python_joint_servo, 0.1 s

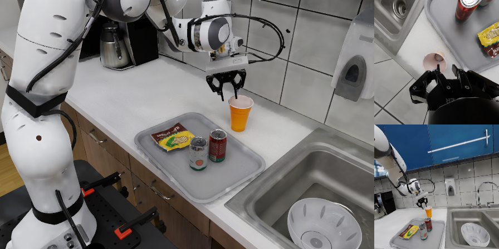R joints -12 23 16 -110 -23 138 -29, 655 7 140, 14 -16 -98, -69 69 -21, 45. Camera -140 -603 724, 56 59 -58, 72 -69 0
arm.servo_j([-0.216, 0.395, 0.286, -1.927, -0.401, 2.413, -0.504])
arm.gripper.move(0.045)

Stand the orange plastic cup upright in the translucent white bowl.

arm.servo_j([-0.212, 0.455, 0.269, -1.921, -0.433, 2.467, -0.483])
